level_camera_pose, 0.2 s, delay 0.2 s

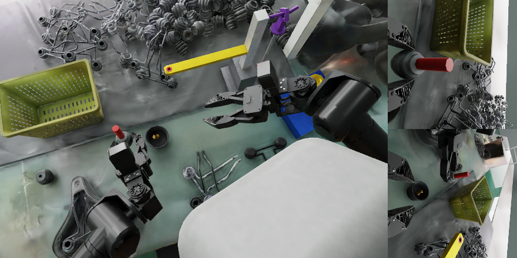R 38 681 252, -87 49 2, 11 17 98, 40. L -212 763 197, -39 54 75, 89 2 45, 49. Camera 894, 0 96 29, 100 0 0
R509670313413549502511517598040 L447691299461554575589502545049

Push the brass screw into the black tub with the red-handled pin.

R525671313415550514529523593040 L438702294446546571580503559007
